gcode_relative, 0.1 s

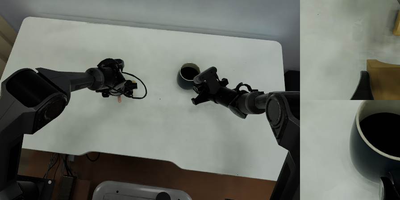R 423 -172 80, 52 44 -73, 65 -76 0, 18. L 379 126 53, 19 7 -98, 22 -97 -3, 58. Camera 81 -30 848, 33 4 -94, 12 -99 0

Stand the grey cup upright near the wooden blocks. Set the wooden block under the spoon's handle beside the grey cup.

T1 G91 G1 X-6.5 Y8.5 Z0.0 A0.1 B0.0 C4.0 S0.0
T2 G91 G1 X-9.4 Y-4.5 Z-3.5 A0.0 B0.0 C-2.5 S18.2
